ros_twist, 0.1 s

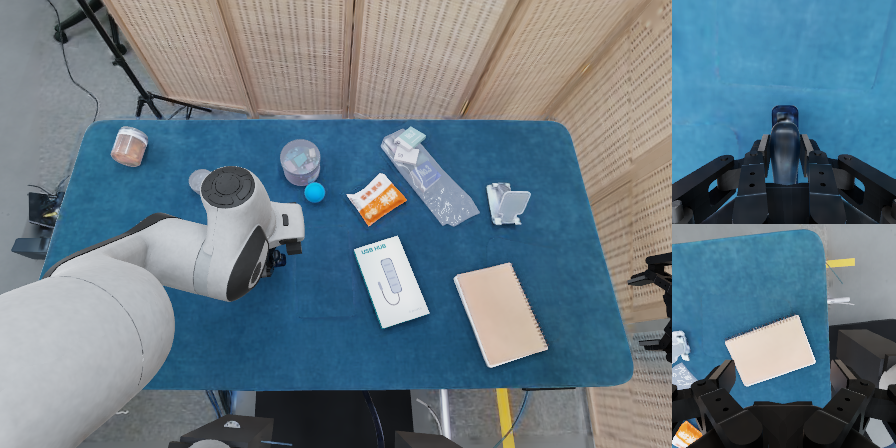R 348 -442 299, -1 2 -100, -100 1 1, 85. L 441 176 106, 0 0 -100, -98 -22 0, 26. Camera 233 23 871, 36 2 -93, 8 -100 1

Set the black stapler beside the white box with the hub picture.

right_twist: {linear: {x: 0.009, y: -0.035, z: 0.004}, angular: {x: 0.00, y: 0.00, z: 0.00}}
right_gripper: {position: 0.085}
left_twist: {linear: {x: -0.016, y: -0.135, z: 0.001}, angular: {x: 0.00, y: -0.01, z: 0.51}}
left_gripper: {position: 0.000}
